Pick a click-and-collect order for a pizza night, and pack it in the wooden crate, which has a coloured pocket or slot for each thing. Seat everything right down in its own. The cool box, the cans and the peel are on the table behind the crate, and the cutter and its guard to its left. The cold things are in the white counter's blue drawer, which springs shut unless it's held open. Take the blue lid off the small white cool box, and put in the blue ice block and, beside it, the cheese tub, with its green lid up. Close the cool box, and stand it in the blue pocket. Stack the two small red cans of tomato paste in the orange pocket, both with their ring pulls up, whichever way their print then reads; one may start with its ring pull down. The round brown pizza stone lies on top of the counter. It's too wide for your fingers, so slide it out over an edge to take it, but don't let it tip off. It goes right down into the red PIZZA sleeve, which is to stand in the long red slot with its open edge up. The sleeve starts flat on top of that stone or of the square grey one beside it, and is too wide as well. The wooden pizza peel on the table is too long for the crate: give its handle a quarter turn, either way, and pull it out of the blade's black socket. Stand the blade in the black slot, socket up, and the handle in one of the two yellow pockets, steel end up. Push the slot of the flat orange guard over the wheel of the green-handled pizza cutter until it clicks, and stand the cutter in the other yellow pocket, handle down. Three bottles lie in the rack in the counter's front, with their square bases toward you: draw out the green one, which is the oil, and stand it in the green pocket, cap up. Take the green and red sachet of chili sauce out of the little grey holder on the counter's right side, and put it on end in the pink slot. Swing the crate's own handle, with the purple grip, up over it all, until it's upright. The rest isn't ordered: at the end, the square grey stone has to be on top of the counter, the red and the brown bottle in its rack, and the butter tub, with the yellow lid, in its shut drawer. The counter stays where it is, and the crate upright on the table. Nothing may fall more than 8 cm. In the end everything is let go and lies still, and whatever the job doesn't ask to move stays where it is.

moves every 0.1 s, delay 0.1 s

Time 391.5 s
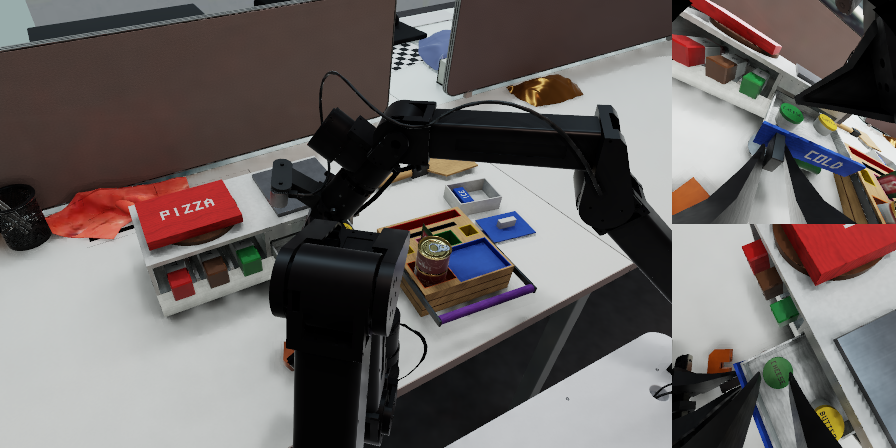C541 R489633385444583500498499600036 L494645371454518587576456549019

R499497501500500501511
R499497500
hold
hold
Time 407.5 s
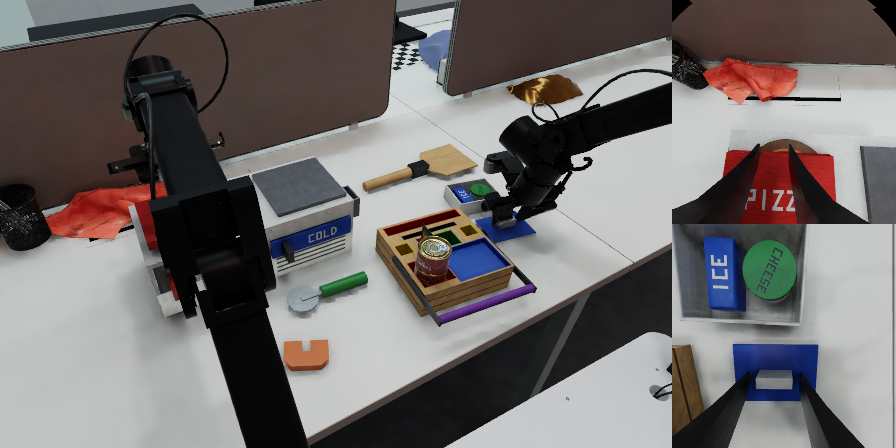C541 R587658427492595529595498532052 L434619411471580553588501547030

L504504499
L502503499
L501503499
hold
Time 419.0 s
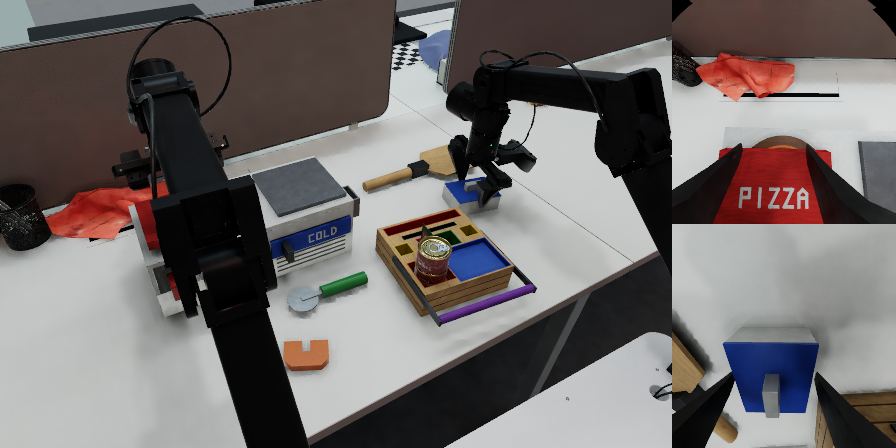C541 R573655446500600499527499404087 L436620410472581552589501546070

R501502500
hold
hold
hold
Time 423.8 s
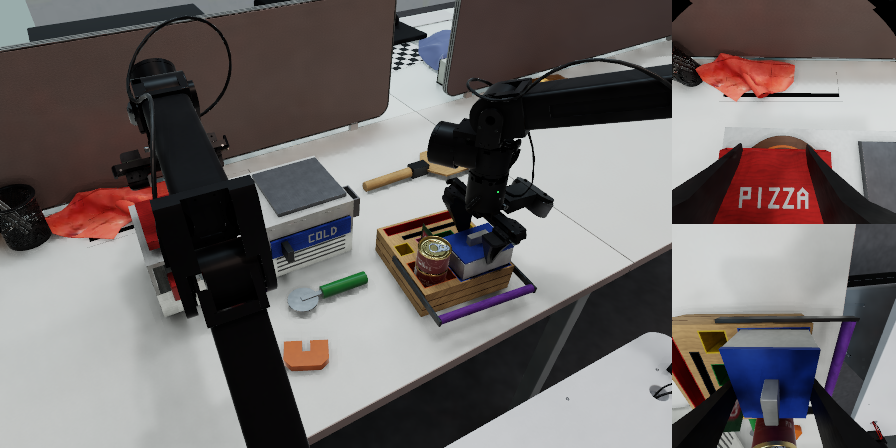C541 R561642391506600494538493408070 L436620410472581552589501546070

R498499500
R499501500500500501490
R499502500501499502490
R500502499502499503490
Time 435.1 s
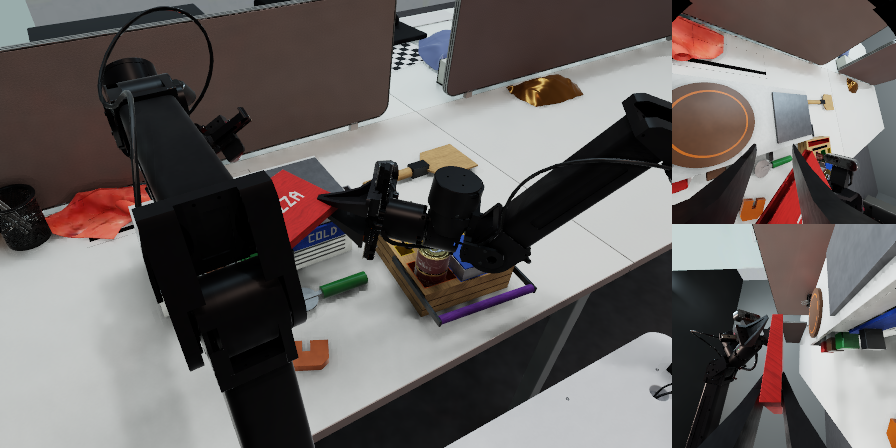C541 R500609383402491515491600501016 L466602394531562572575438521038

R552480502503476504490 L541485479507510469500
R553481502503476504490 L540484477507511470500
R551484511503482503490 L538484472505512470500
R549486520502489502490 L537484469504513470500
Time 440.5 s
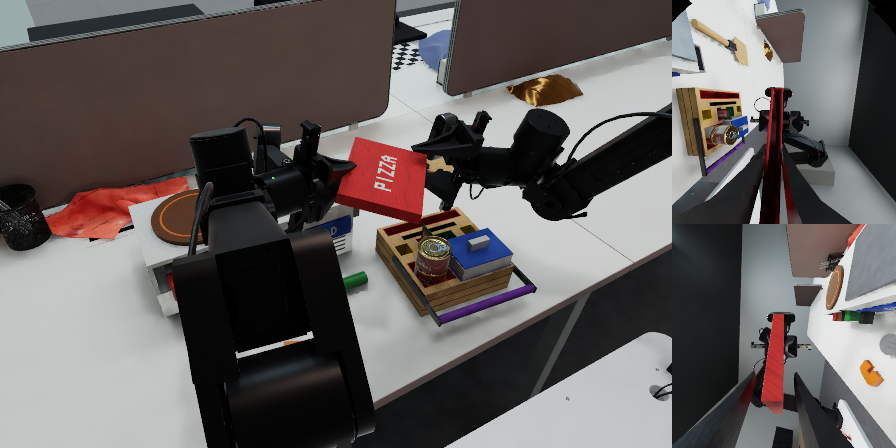C541 R529599391403485482484599501042 L510595381576514564518402500016

R532510509505500499500
R540513513510500499500
R540523522525500496500 L508505507509504510490
R536530528538500494500 L515511514518507521490
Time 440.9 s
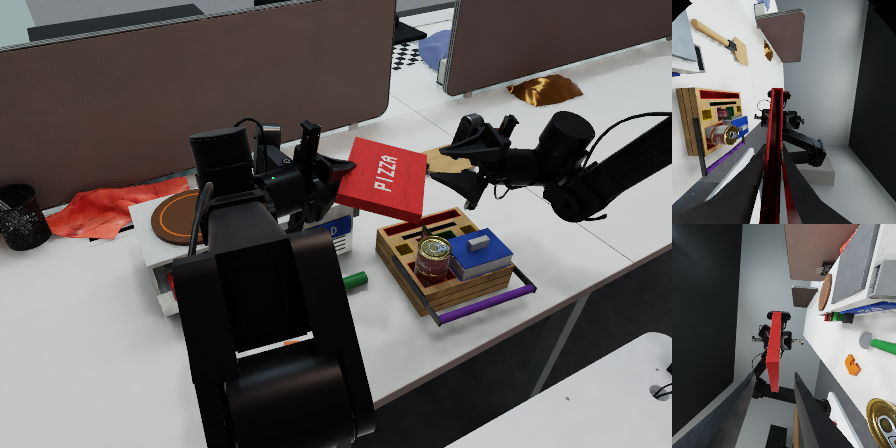C541 R541603396402487483486599510042 L510595381576515563520402498016

R535536532545500493500 L524513523526512530490
R535538532547500492500 L530511528530515534490
R535539532547500492500 L533508530532517536490
R535540531547499492500 L533508530533517536490
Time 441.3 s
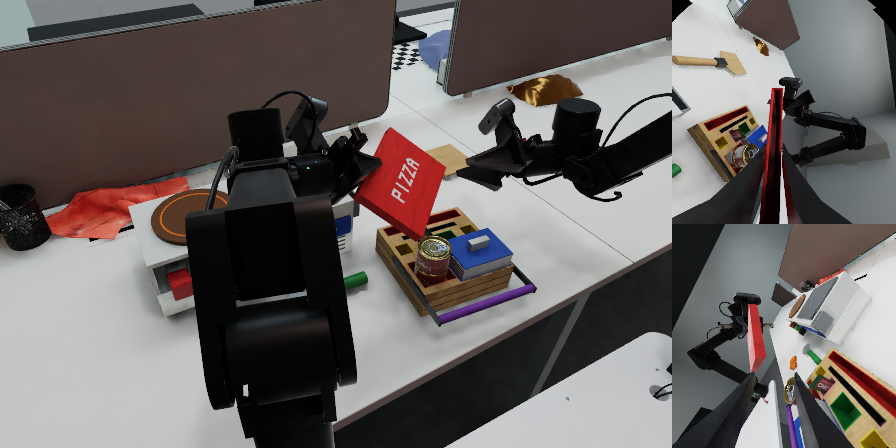C541 R555615410402506484495580560042 L520599390580524555549421463016

R536541530546498492500 L531509529533517536490
R537541529546498493500 L531509529533517536490
R537540530546499493500 L528511528534518536490
R536537532547499493500 L526513527535518536490
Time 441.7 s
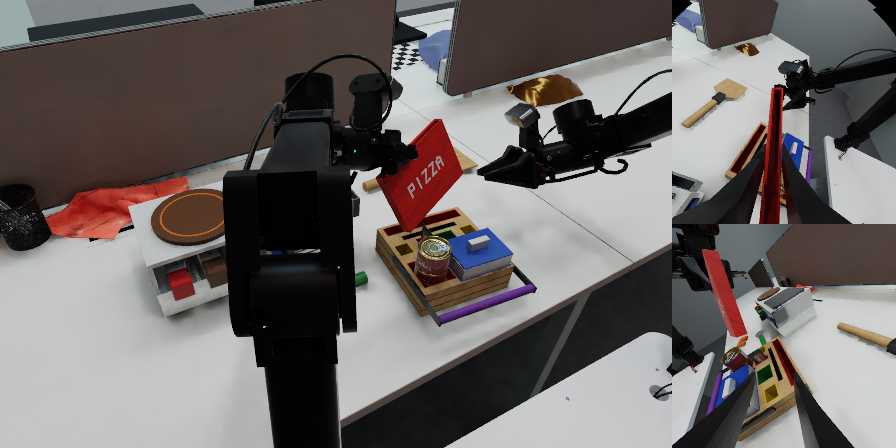C541 R569628425403523494502532595042 L533602402578538549561471426016

R522522518530498496500 L519523522534516533490
R508509504512498499500 L514530519533515530490
R499501497 L508534510519510517490
R499500497 L505535502506505506490
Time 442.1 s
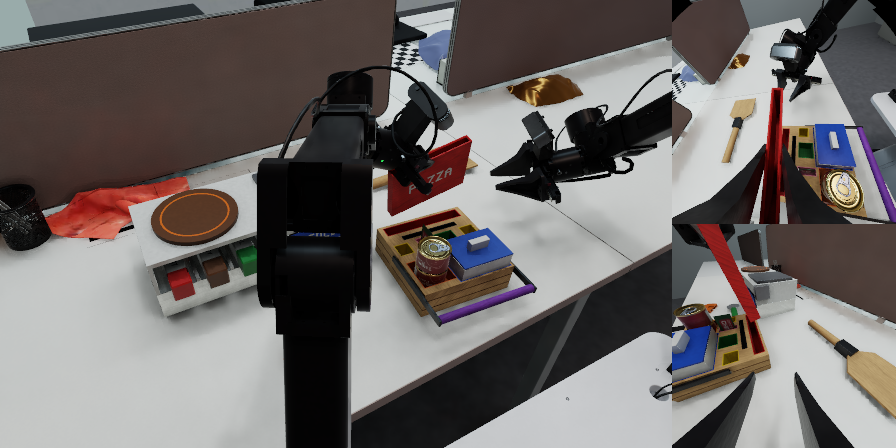C541 R576635432404529503503498600042 L540612410573547550544524413016

R500501496 L503520499
R500501496 L502505501
R500501496 L501496502
R499500497 L501497501
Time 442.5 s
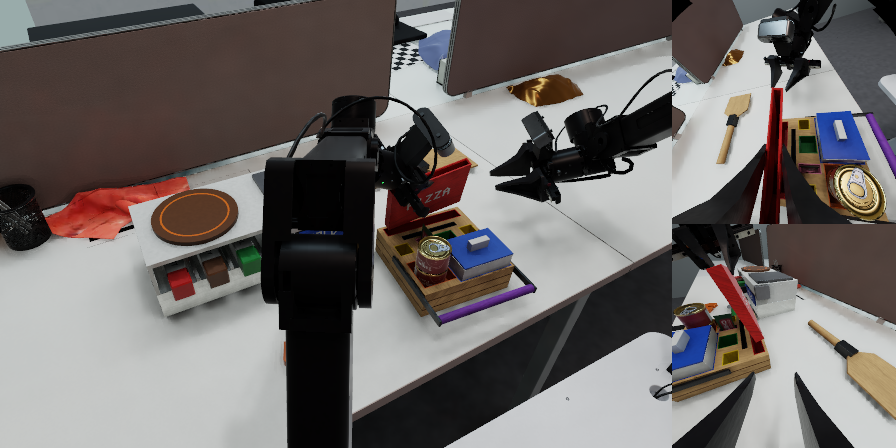C541 R576635432404529503502498600042 L541620409572549549541526413016

R499500498 L501497501
L501497501
L501498501
L501498500
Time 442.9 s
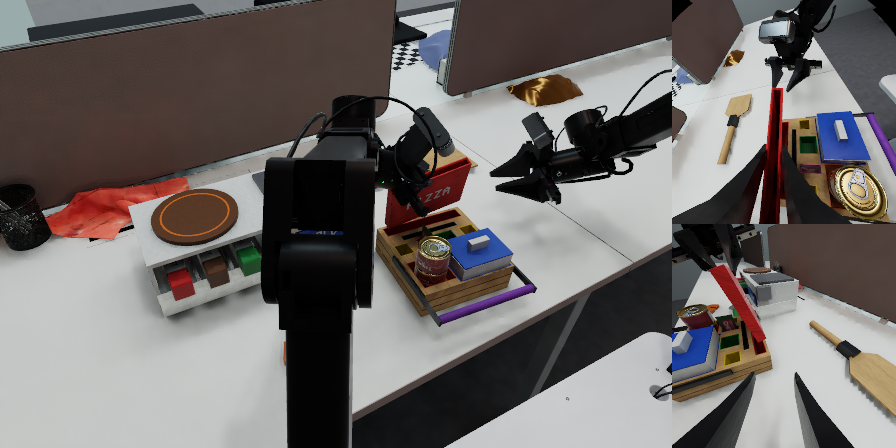C541 R576635431404528502502499600042 L541619409572549549541527413016

hold
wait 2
L501501501
L501502501502499500490
L502505499
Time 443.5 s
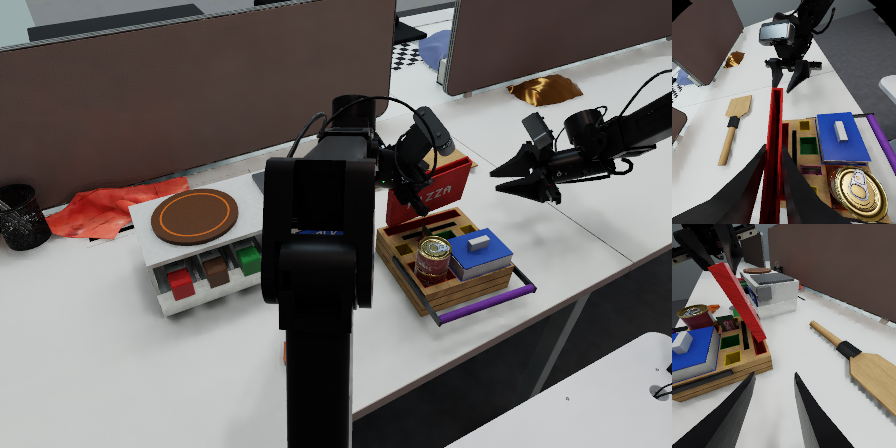C541 R576635431404528502501499600042 L541619410573548549541528413016

L501508497
L500504496
L500501496
L500501495499499501490
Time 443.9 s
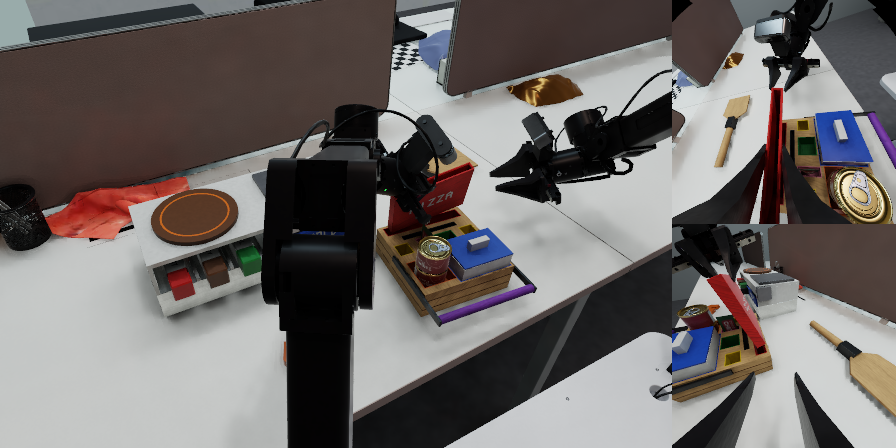C541 R576635431404528502501499600042 L542622408573547549540529413016

L500502495
L498505496
L496507498498499500490
L496508497495500499490
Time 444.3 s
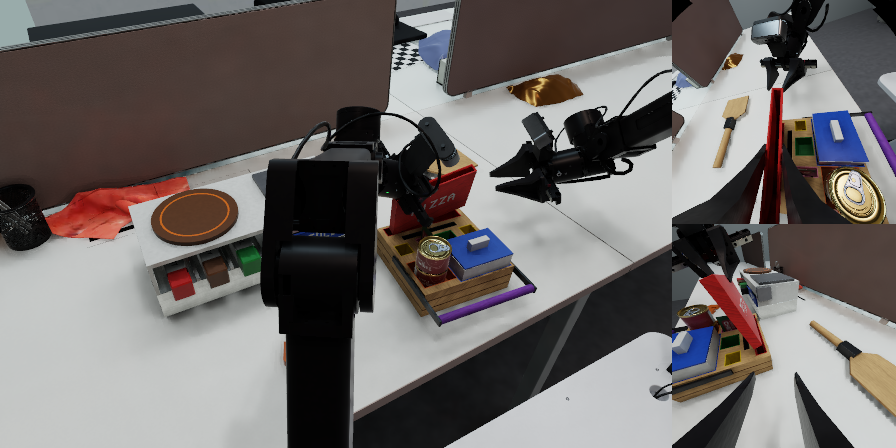C541 R576635431404528502501499600042 L543622407573547549540529413016

L497510496492500499490
L497510498488501497490
L496510499484502495490
L497510497485502496490
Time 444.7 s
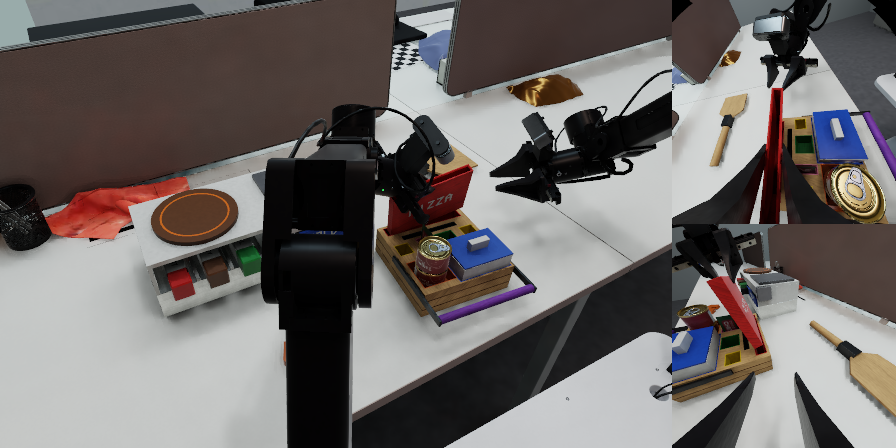C541 R576635431404528502501499600042 L541622408575548546540523411016

L498509496487502497490
L498508497487502497490
L497508497487502496490
L497508496488502497490
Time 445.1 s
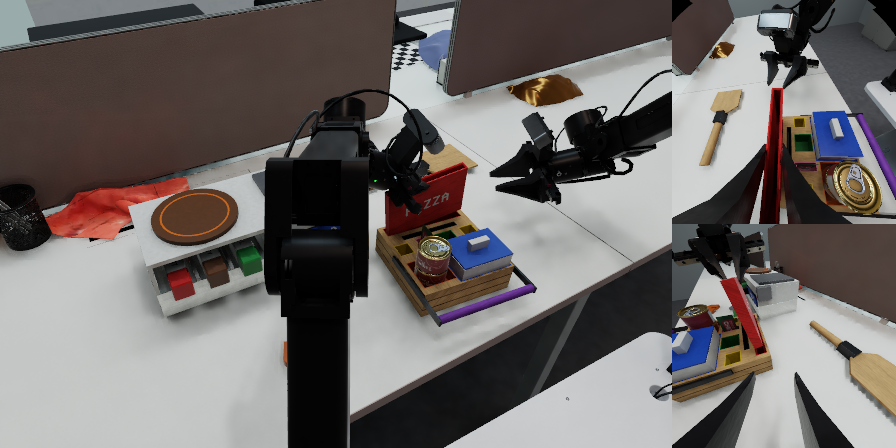C541 R576635431404528502501499600042 L540623410577550540539513409016

L497508497490501498490
L496509498491500499490
L495509499491500500490
L494509500491499500490
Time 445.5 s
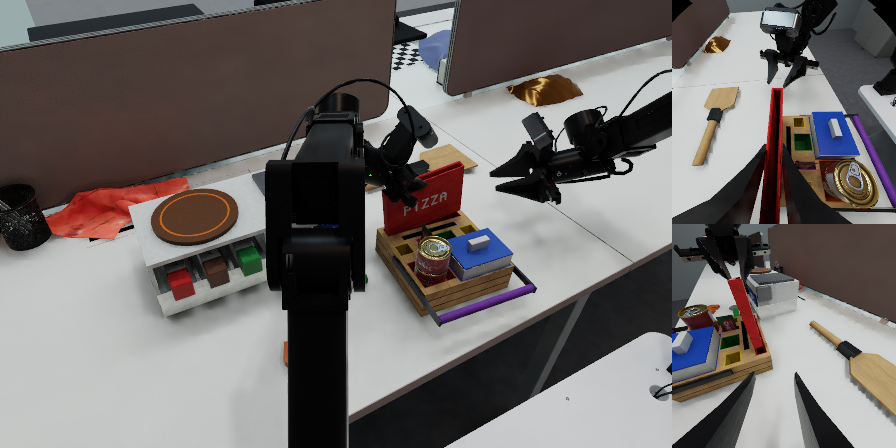C541 R576635431404528502501499600042 L539623412579551535538506408016

L494509499492499501490
L495511499493499504490
L496512499494498507490
L496513499494497509490
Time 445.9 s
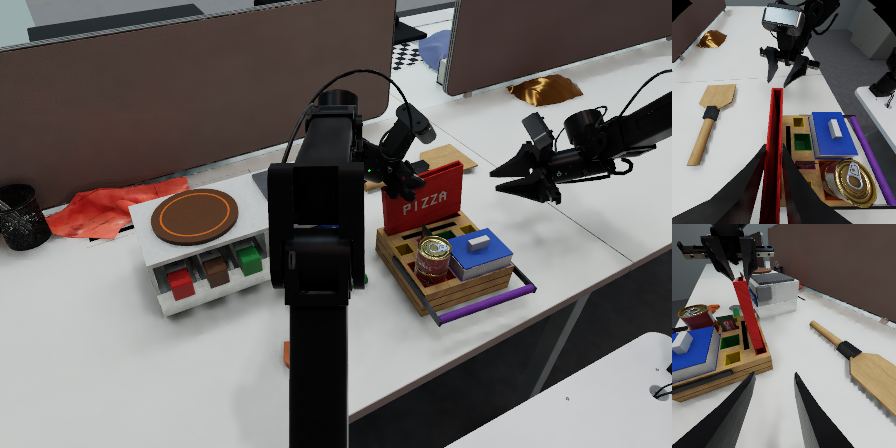C541 R576635431404528502501499600042 L539623413578553532537502407016

L496514500494496510490
L497514500493497509490
L498514501493497508490
L497513500494497507490
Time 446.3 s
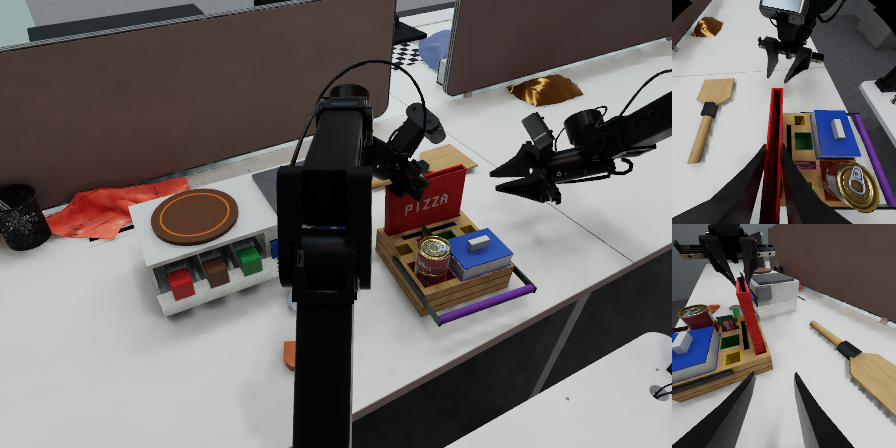C541 R576635431404528502501499600042 L541625414574560531537502407016

L498513500496498506490
L498512501497498505490
L498511502498498504490
L498509503499498503490
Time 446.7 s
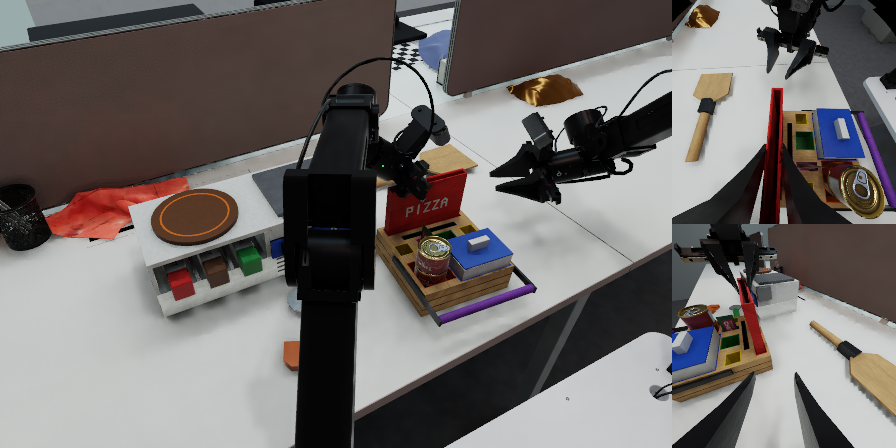C541 R576635431404528502501499600042 L542627414571563531538502407016

L499508503500499501490
L498509503
L497511503
L496511503
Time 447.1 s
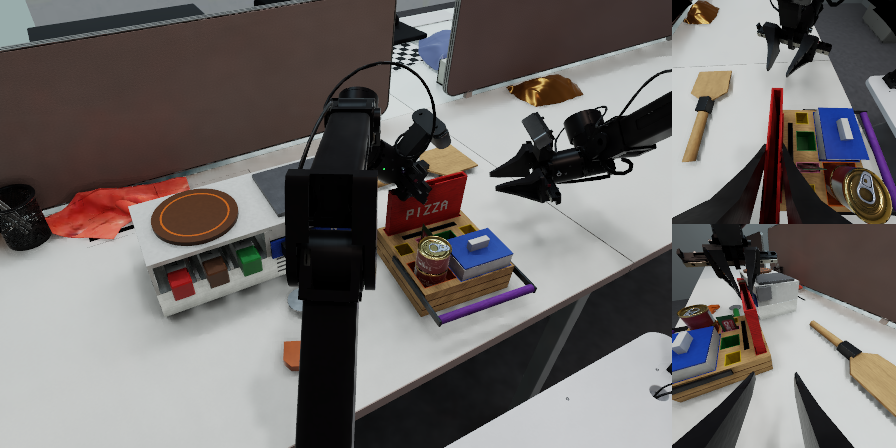C541 R576635431404528502501499600042 L542628414571563531538502408016

L496512503
L497512502
L497511503
L496510503
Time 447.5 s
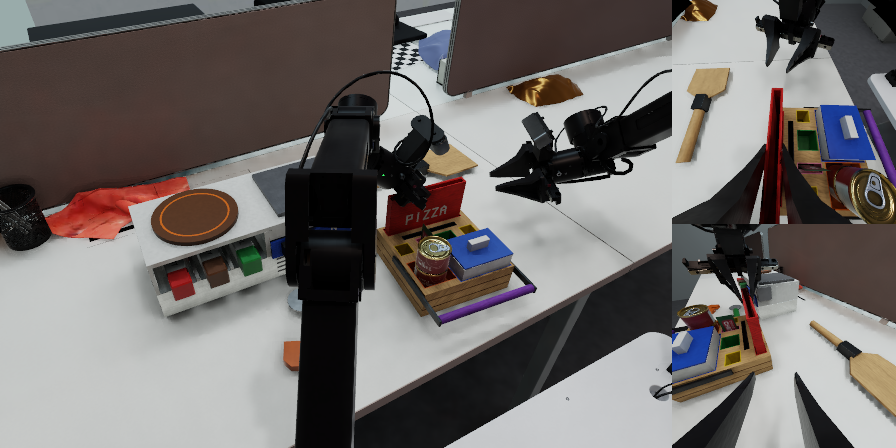C541 R576635431404528502501499600042 L542631415571563530538501408016

L496511502
L496512502
L496511502
L496511502
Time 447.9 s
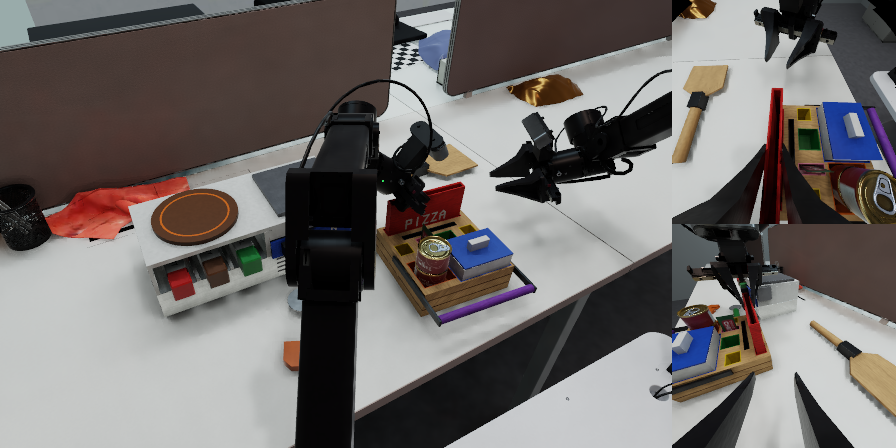C541 R576635431404528502501499600042 L542634415572563530538501408016

L496510502
L496511502
L496512501
L496512500499499502490
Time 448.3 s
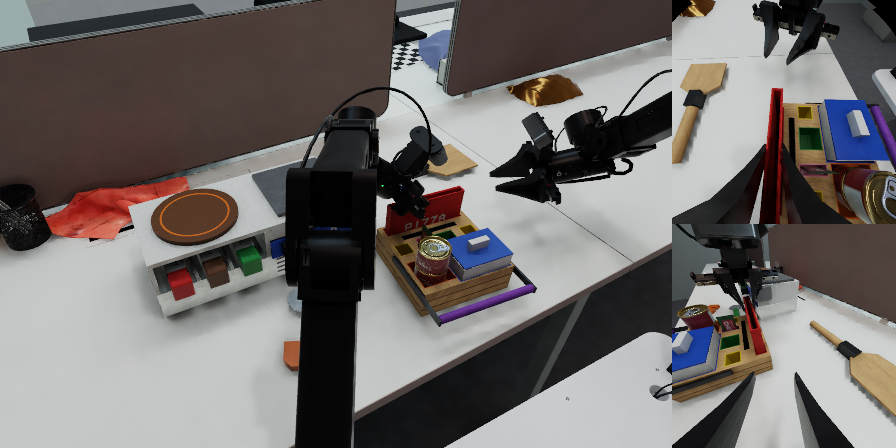C541 R576635431404528502501499600042 L542636415572562531538501407016

L495513500498499503490
L495513500498499504490
L496512499498499504490
L495512499499499504490
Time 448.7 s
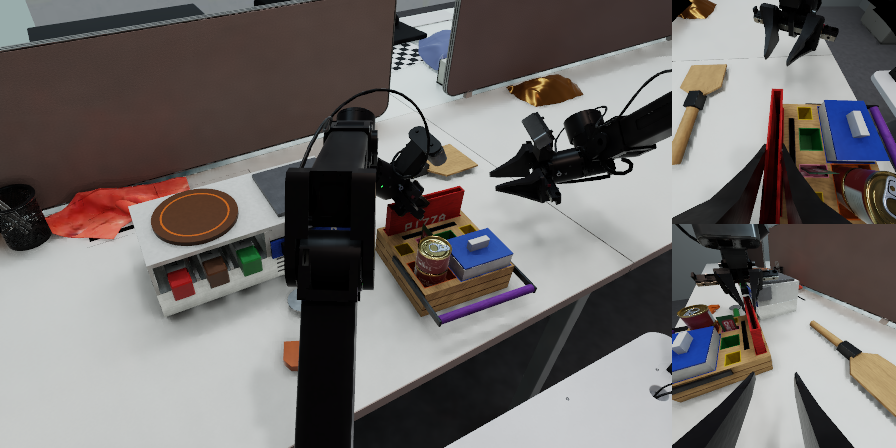C541 R576635431404528502501499600042 L542636415573562530538501407016

L495513499499499504490
L496512500499499504490
L500500500500500500490
hold
